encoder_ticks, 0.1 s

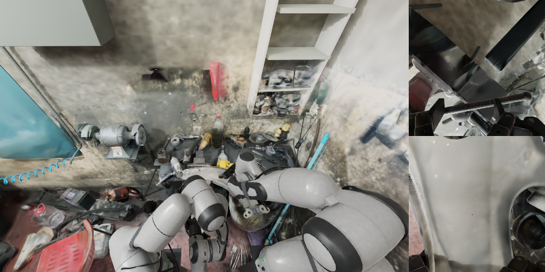R joints 11 -11 10 -159 4 144 -23, 337 -172 125, -7 -2 -100, 65 -76 -3, 85. L joints -53 56 -17 -147 107 82 -63, 296 124 -44, 96 15 -22, -26 67 -69, 70. Camera -57 32 1088, 67 0 -74, -3 -100 -2
2177,1927,2165,242,2094,3681,1783,85,1447,2688,1854,375,3265,2984,1335,70

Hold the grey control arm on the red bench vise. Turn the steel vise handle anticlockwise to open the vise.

2173,1926,2162,271,2093,3679,1785,82,1430,2656,1871,360,3237,3010,1702,70
